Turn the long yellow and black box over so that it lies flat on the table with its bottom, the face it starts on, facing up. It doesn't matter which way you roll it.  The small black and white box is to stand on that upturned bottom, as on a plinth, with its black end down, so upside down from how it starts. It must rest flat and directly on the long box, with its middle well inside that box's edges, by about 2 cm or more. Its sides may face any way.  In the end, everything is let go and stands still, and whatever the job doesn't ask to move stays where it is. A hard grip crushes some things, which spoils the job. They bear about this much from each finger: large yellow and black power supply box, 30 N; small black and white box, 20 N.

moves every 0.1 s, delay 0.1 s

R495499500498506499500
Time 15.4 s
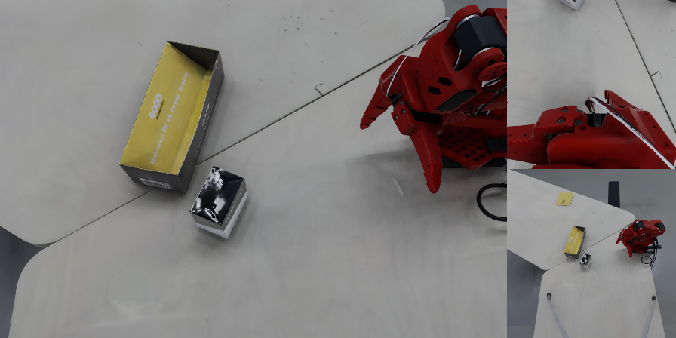C567 R525620306457589490485504599114

R490498501496512497500
R487498502495515496500
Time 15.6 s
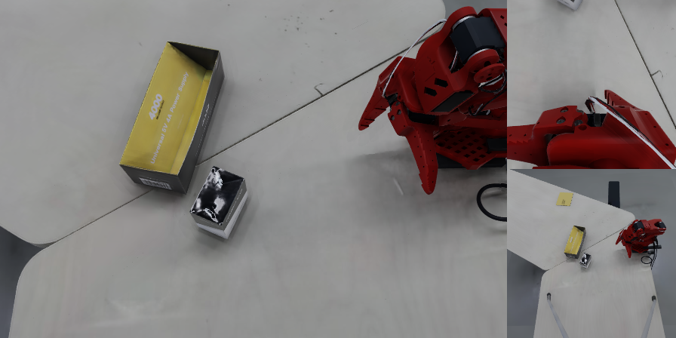C567 R524621306459591490492507599114

R485496502494517497500
R484496503494518497500
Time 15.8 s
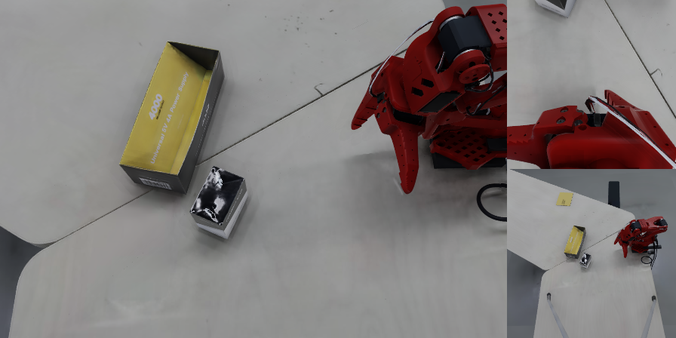C567 R521620306460591492504510599114

R483495504494519498500
R482496504494519497500
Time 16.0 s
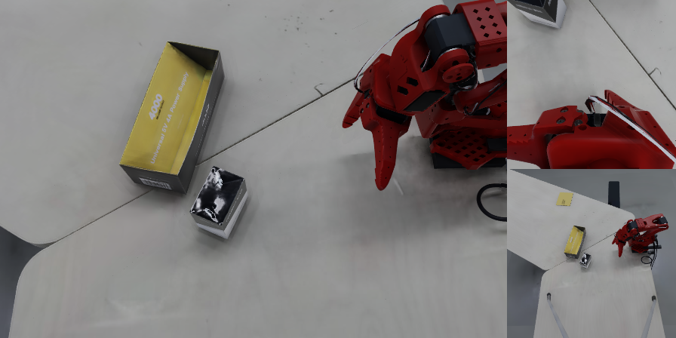C567 R518619307461592494517514597114

R482496504494519497500
R482496505494520498500
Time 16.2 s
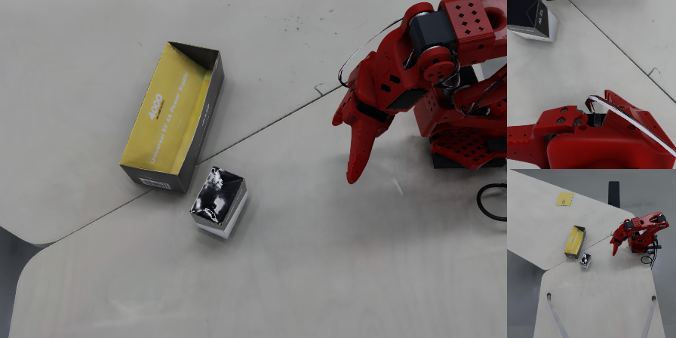C567 R514619308463593495531517594114

R482496505494520498500
R482496506494519498500
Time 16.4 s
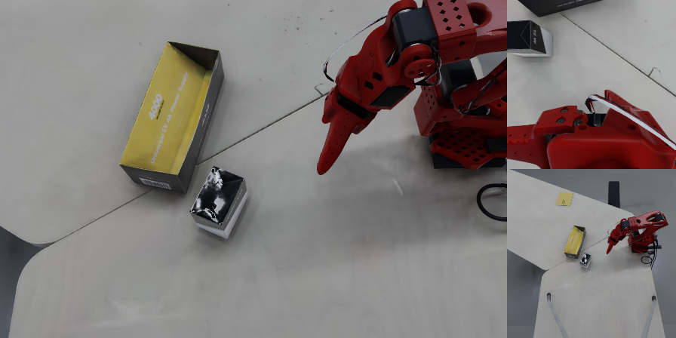C567 R510618309465593496544520587114

R482496507495519498500
R482496508495520498500
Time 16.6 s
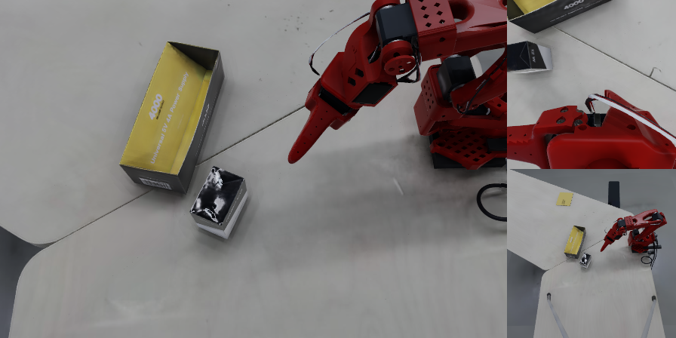C567 R507618310466594497556522580114

R482496508495520498500
R483496509495519498500
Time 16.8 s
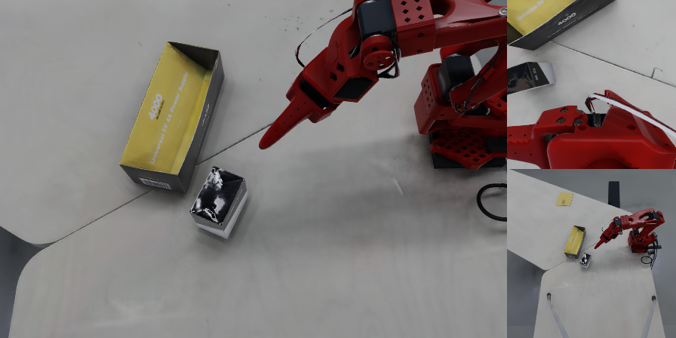C567 R503617311467594498566525570114

R484496510495519498500
R485497510495520497460
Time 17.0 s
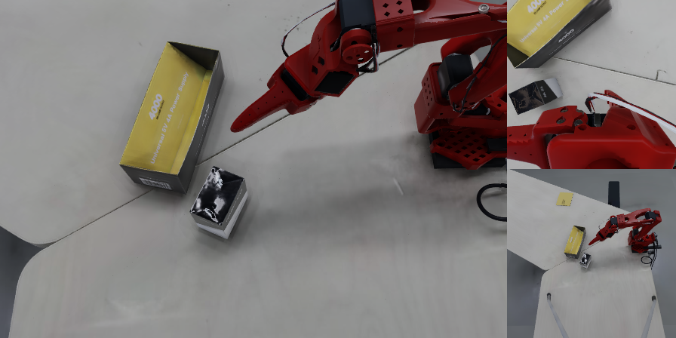C567 R499616313467594499575527560114

R485498510495520497460
R485497511495519498460
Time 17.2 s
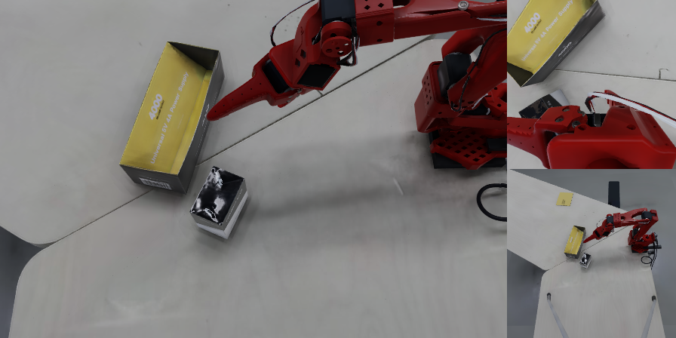C567 R496615315469595500584527548083

R485497512495520498460
R486498512495520497467
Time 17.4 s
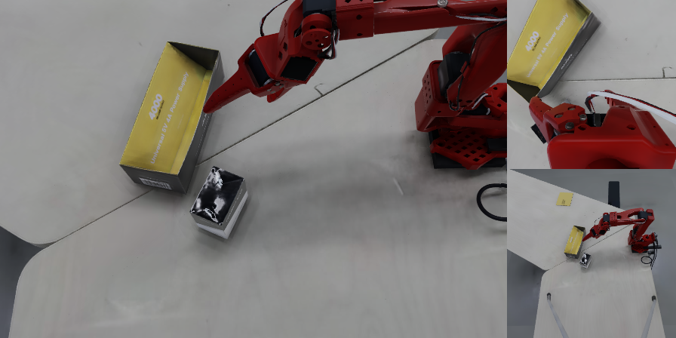C567 R492614317470595501590528535058

R487497512495519497481
R487497513496519498494
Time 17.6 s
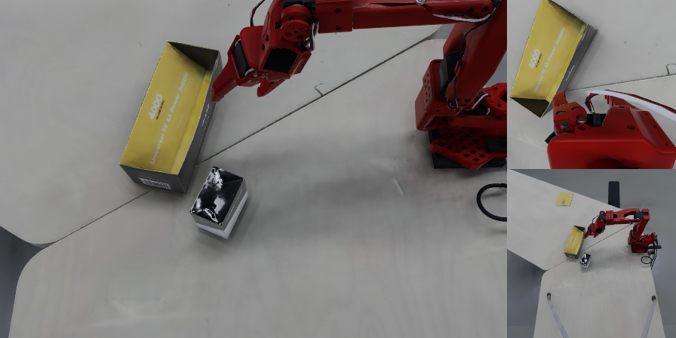C567 R490614319473596502594526522040

R487497513496519498500
R492499508497512498500
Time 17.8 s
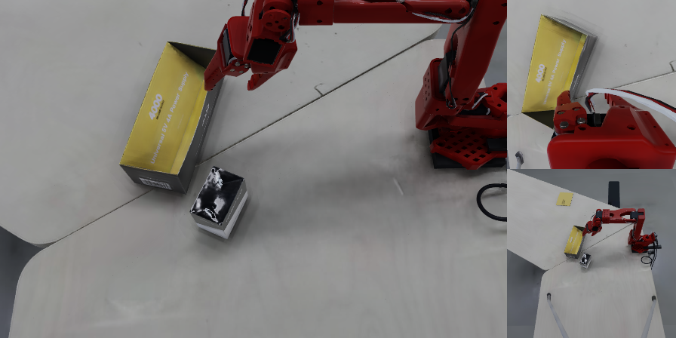C567 R487613322475597502596525508039

R493499508498510499500
R493498509497513499500
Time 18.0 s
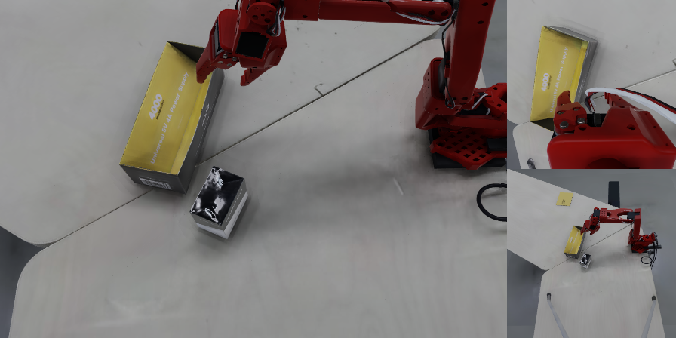C567 R485613323475597502597525503039

R494499509497512499500
R496500506498507499500
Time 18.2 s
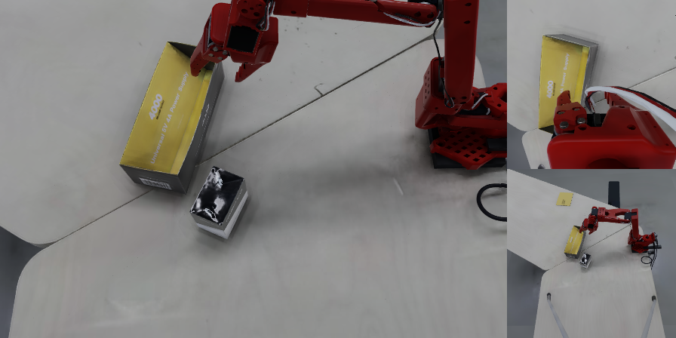C567 R484613324476597503597524494039

R497500505499507499500
R496499506498509499500
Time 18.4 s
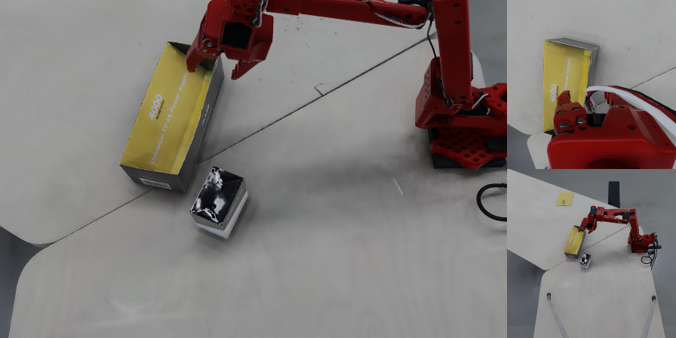C567 R483613325476597503597524491039

R496499507498509499500
R496499508498509499500
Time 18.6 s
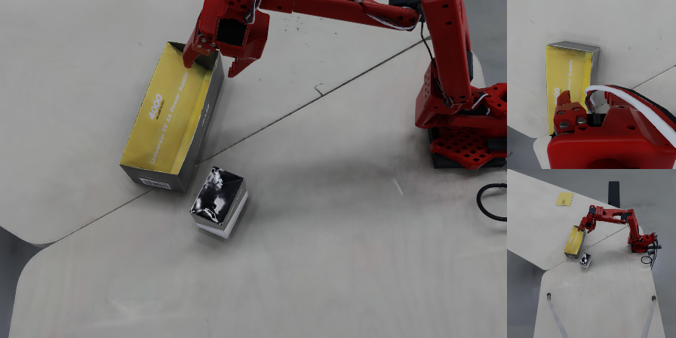C567 R482612326477597503596523485039

R497500507498508499500
R498500504499505499500
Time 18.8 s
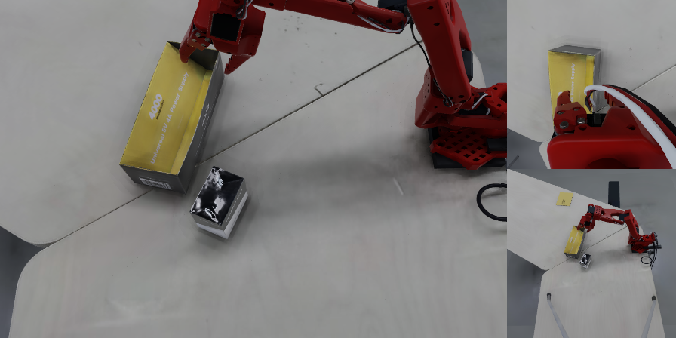C567 R481612327477597503595523481039

R500500503
R501501503
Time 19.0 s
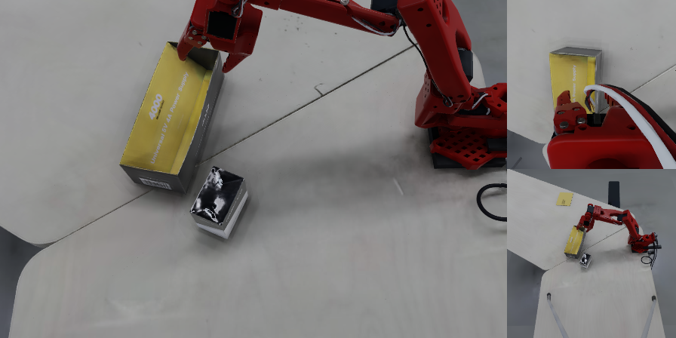C567 R481612327478597503595522480039

R501500502
hold
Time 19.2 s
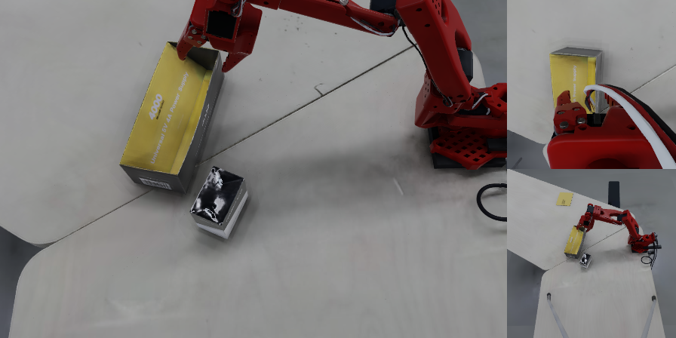C567 R481612327478597503595522480039

R501501502
hold
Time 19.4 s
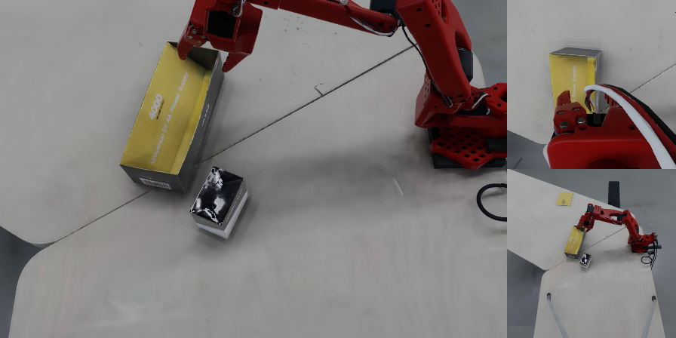C567 R481612328478598503595522479039

hold
hold
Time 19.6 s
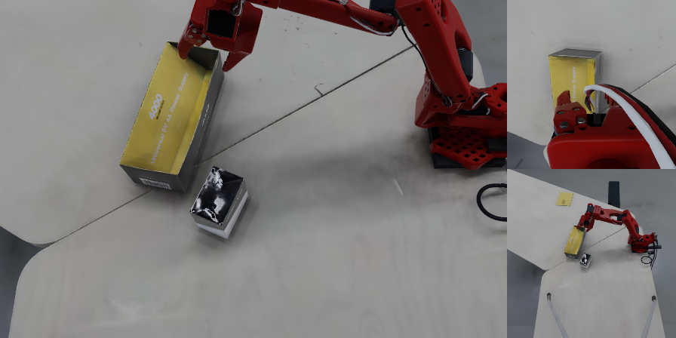C567 R481612328478598503595522478039

hold
R498510500500500498500
R497521501499500495500
R496523501499500497500
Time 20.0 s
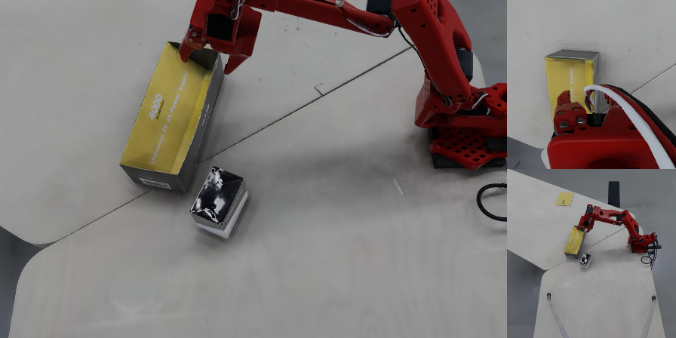C567 R481617328485599502596515478039

R494518501
R497511500
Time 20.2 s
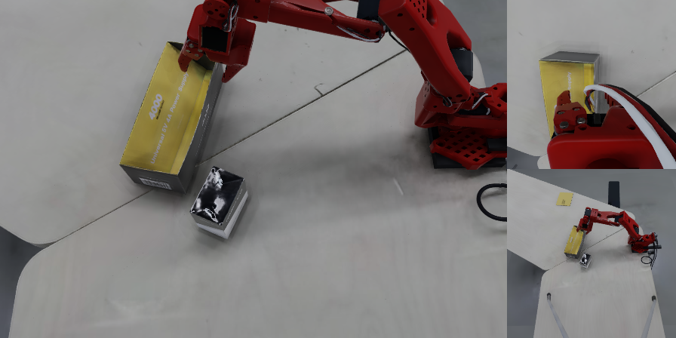C567 R479620328482598502596518478039

R499508500
R498508500
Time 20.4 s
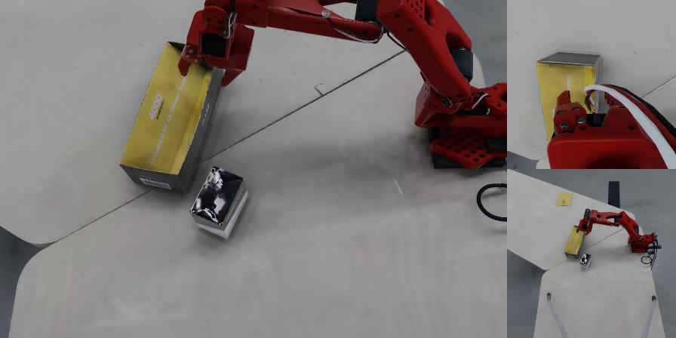C567 R479621328482598502596518478039

R499506500500499500462
R500503499500499500462
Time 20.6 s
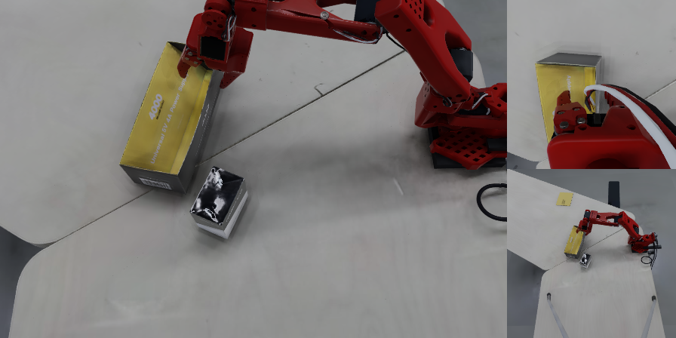C567 R479623328483598502596517478025

R500501500500500500475
R500501500500500500495
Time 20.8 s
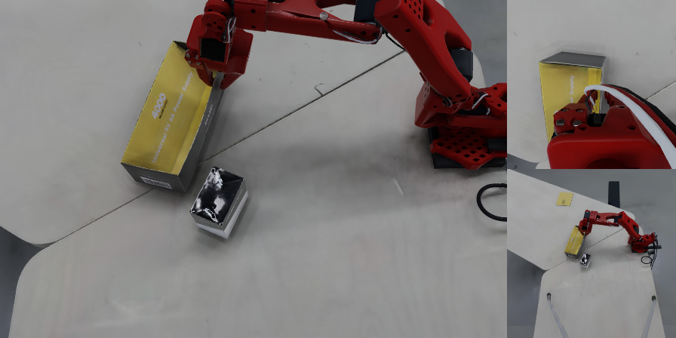C567 R479623328483598502596517478003

hold
hold
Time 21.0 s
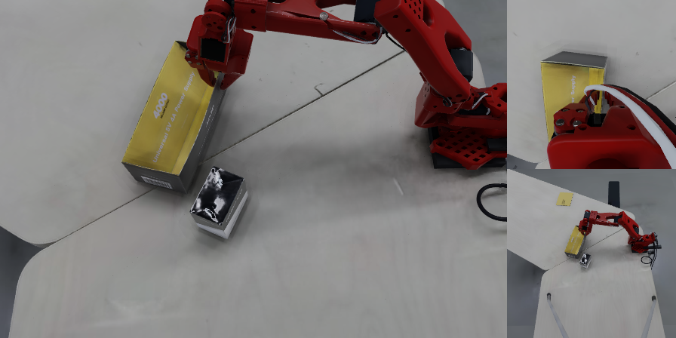C567 R479623328483598502596517478003

hold
R500496500500499502498
R500492500501500503498
R500486500501500505498
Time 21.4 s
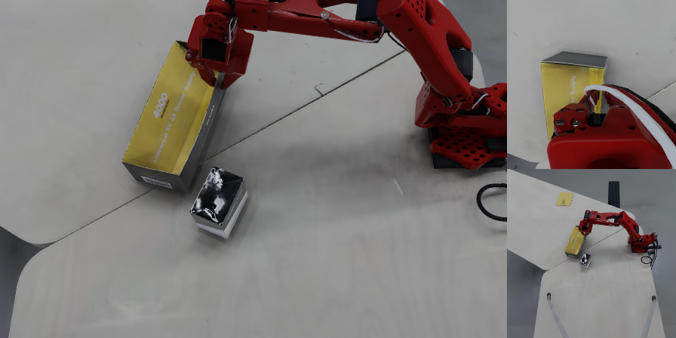C567 R480623328483598502596517478003

R499478500502500508498
R497482500502500507498
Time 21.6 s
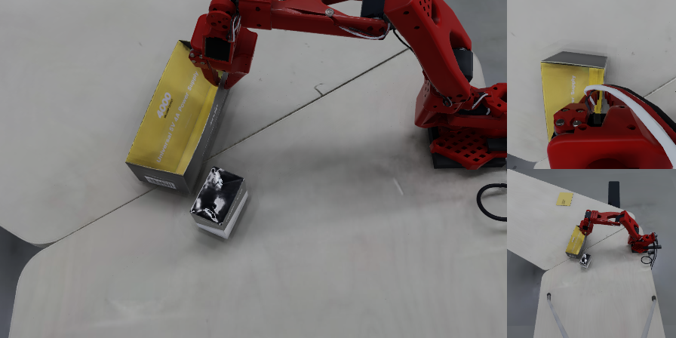C567 R480620328480598503595520478003

R498492501501500503498
R499498500
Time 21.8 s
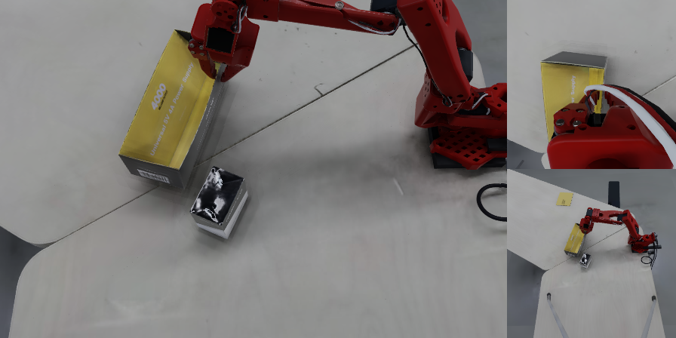C567 R480618328477597503595523478003

hold
R499498500
R498497501
R499499500
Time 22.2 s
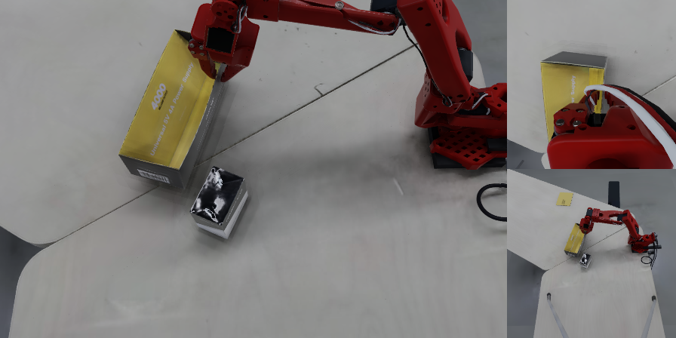C567 R480618328477597503595523478003

hold
hold
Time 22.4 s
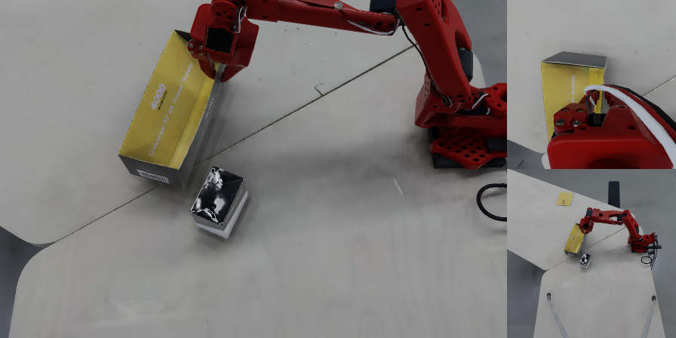C567 R480618328477597503595523478003

R500499500495518501506
R500499500491536502500
R499499499490539503500
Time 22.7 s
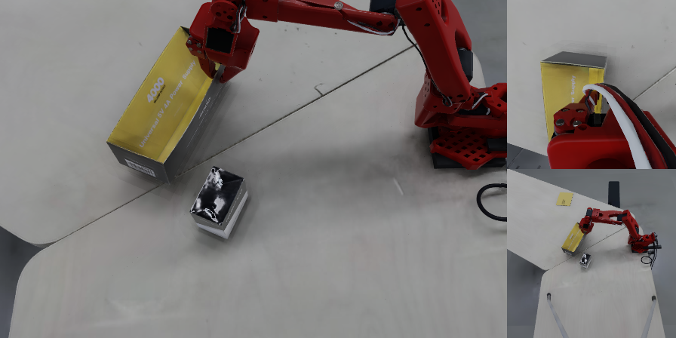C567 R480618329477597503584521451003

R499499499490539503500
R500499499489539502500
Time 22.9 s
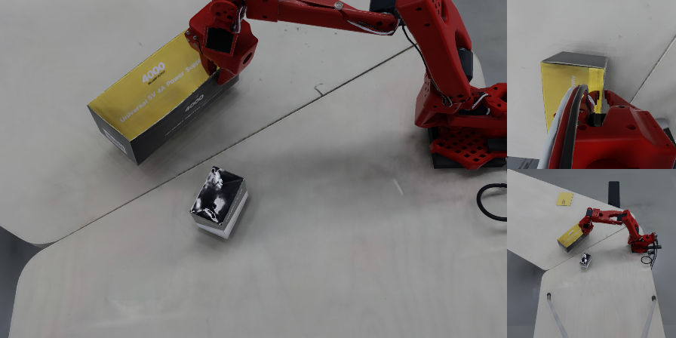C567 R480618329477597503564518425003

R499499499489539502500
R499500499489539502500
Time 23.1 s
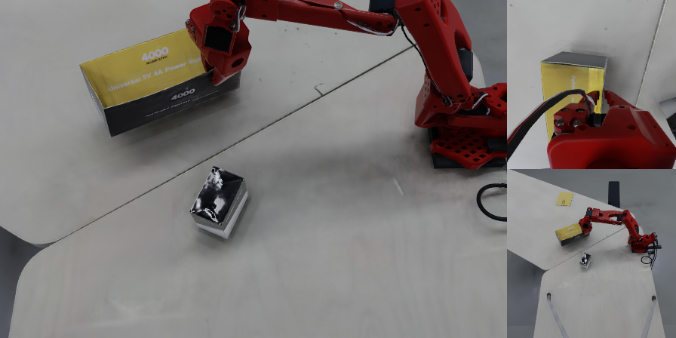C567 R479618330475597504537513408003

R500500499489539501500
R502502501492528500500
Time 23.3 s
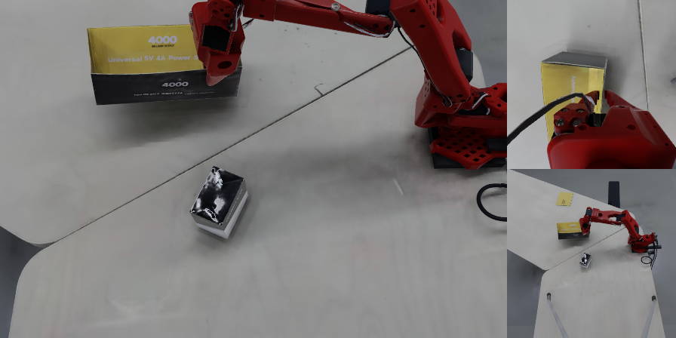C567 R480618330475597504506505400003

R504504504496516499500
R505507504497514499500
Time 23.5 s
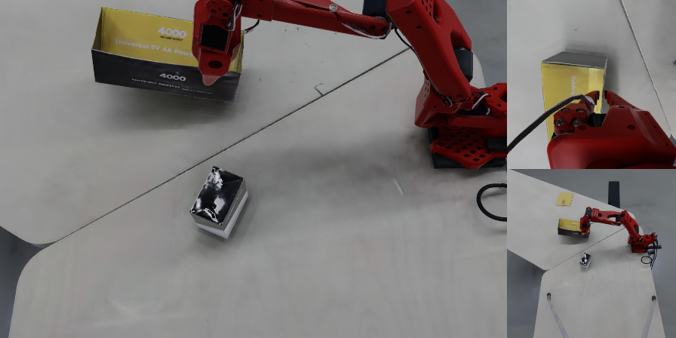C567 R480618330477597503495502400003

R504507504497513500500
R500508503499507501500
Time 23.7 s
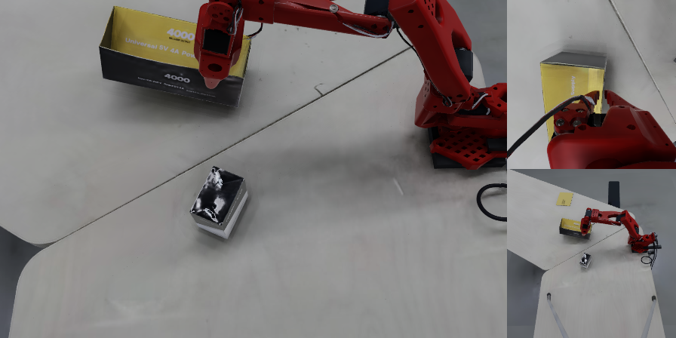C567 R481619330477597503486500401003

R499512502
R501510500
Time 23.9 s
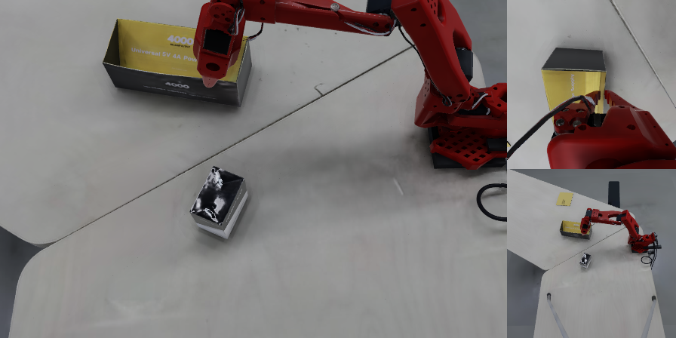C567 R480621331474597504484500401002

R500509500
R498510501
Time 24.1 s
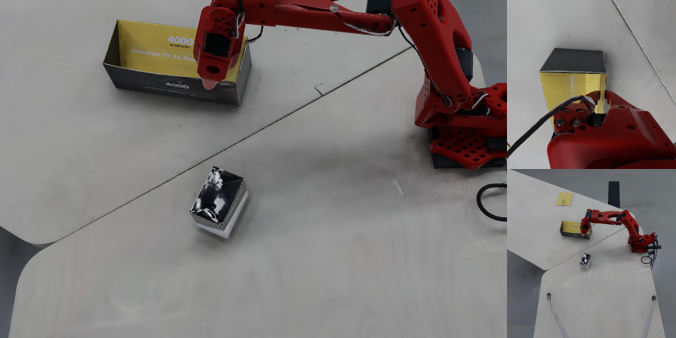C567 R480621331475597504484500401002

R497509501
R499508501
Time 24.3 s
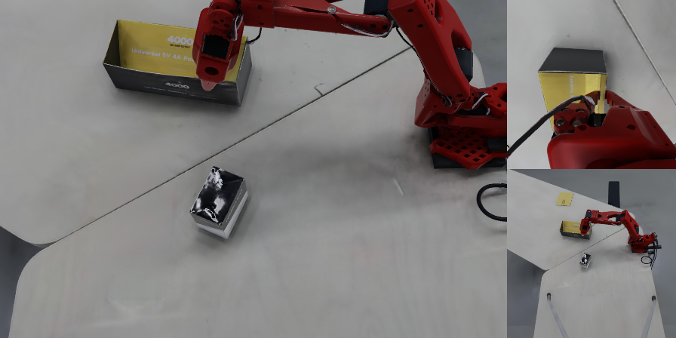C567 R479622331474596504484500401003

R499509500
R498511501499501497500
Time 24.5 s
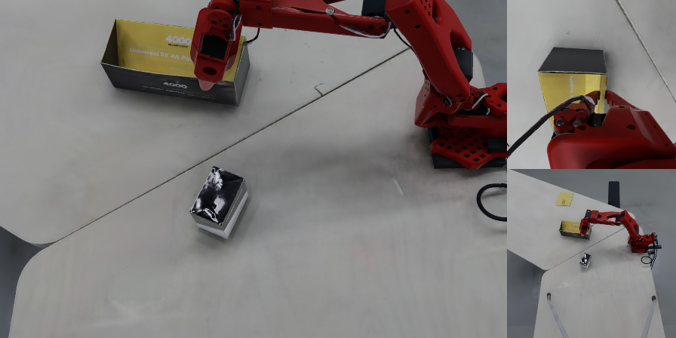C567 R478622331473596504484500401003

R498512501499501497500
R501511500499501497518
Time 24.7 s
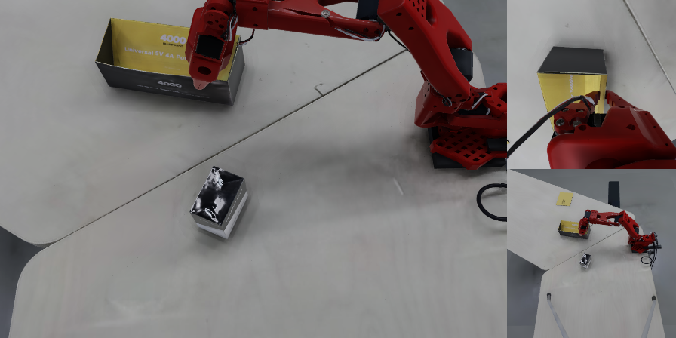C567 R476622331470595505484500401003

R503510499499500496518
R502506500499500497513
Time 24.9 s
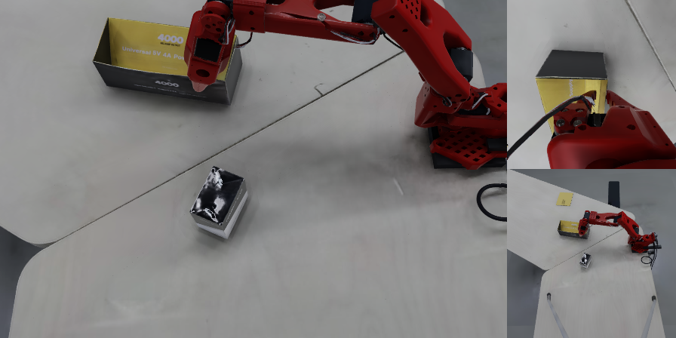C567 R477624331473596504483500401017

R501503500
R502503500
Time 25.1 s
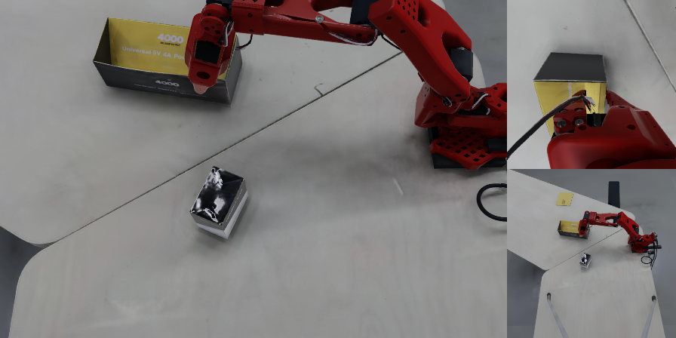C567 R477625331474596504483500401020

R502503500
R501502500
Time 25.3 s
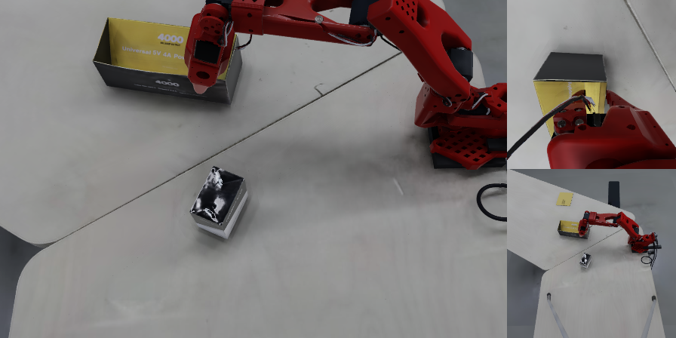C567 R477625331474596504483500401020

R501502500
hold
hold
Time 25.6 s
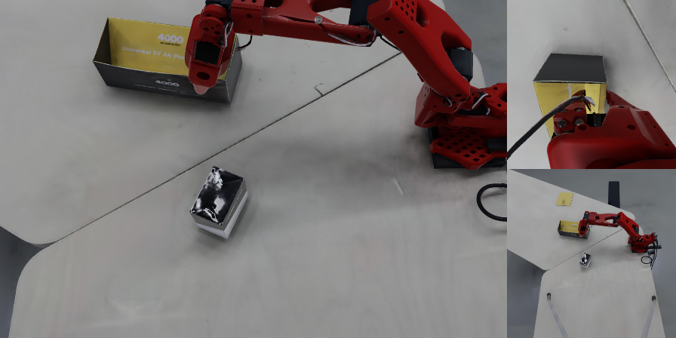C567 R477625331475597504483500401020

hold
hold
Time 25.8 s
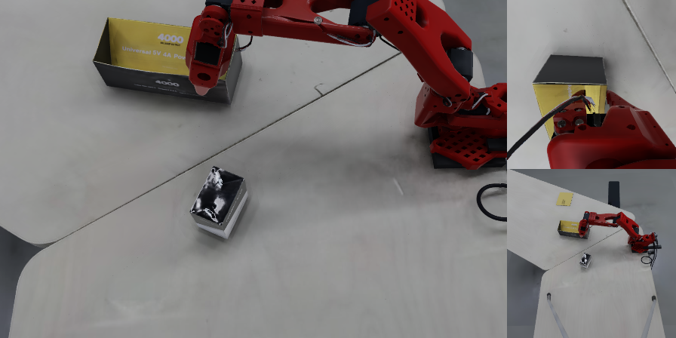C567 R477625331475597504483500401020

R502485498502500507518
R504469496503499514518
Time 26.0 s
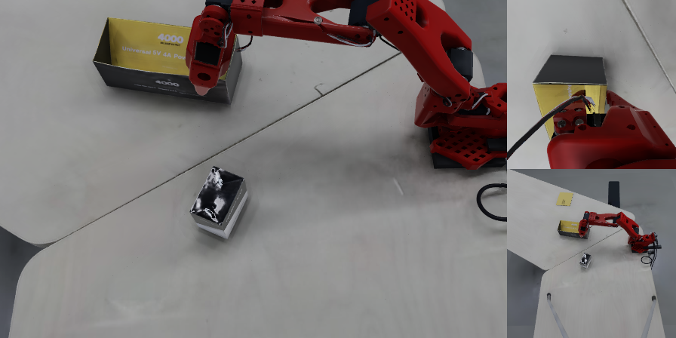C567 R479625331475597504483500401026

R506472496504499518540
R507486495504499518540
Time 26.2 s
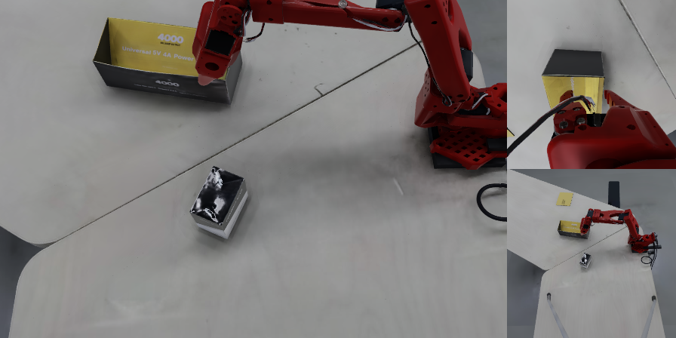C567 R479617331460591507484500401047

R507493495503499517540
R506495495503499518539
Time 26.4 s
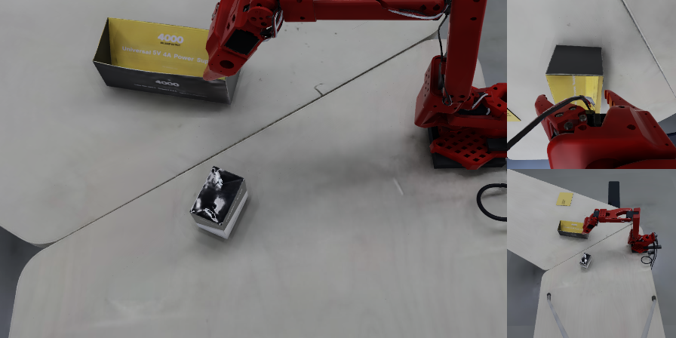C567 R481615331449585510483501401078

R505498496503499519526
R504500496503499519513
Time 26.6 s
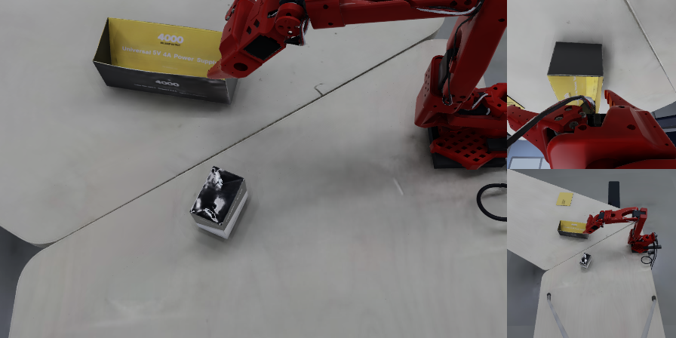C567 R482615330437577512483501401102

R503503497503499518500
R502504497503499518500
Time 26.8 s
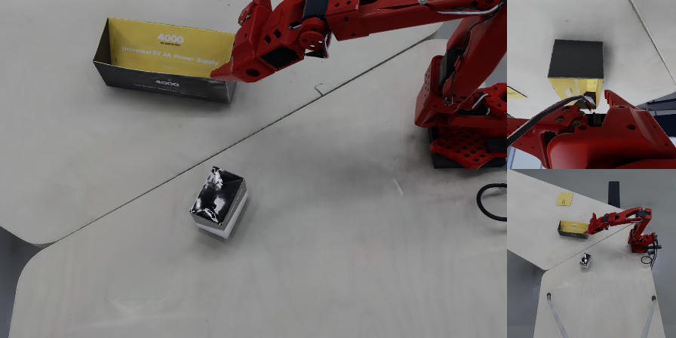C567 R482615331427567514483502402104

R502506497502499518500
R501506496502499518500
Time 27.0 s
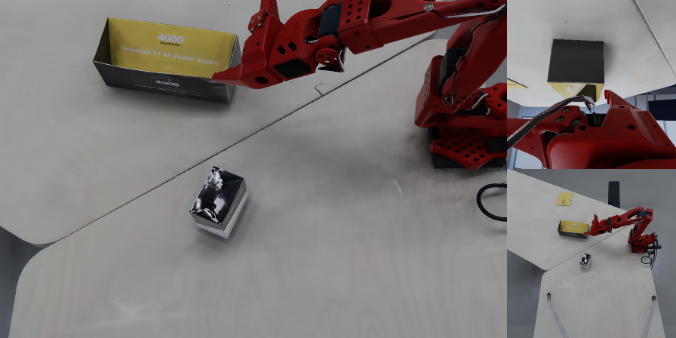C567 R482615331418554516482502402104

R502509496502499517500
R502512495502498516500
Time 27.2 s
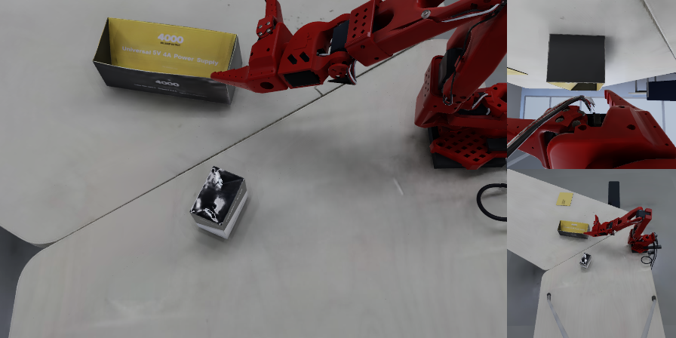C567 R482616331411542517482501402104

R501511495502498514500
R501509496501499512500
